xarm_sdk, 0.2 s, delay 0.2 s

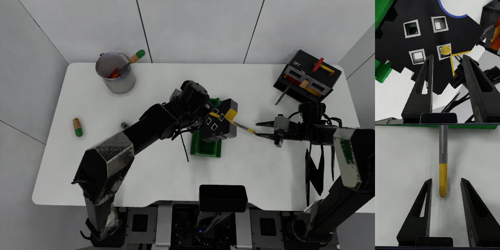R 325 -194 42, 24 85 -47, 97 -20 15, 34. L 333 -6 151, 43 -52 -74, 52 -53 67, 35. Camera 8 42 824, 39 3 -92, 3 -100 -2
right.set_servo_cartesian([325.4, -193.9, 42.2, 162.5, -60.6, 93.9])
right.set_gripper_position(300)
left.set_servo_cartesian([332.6, -6.2, 150.6, 137.6, 2.2, 42.3])
left.set_gripper_position(309)

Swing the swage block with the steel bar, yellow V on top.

right.set_servo_cartesian([327.2, -180.0, 32.1, 164.5, -60.3, 92.5])
right.set_gripper_position(307)
left.set_servo_cartesian([338.0, -14.0, 137.2, 137.7, 2.3, 42.3])
left.set_gripper_position(302)
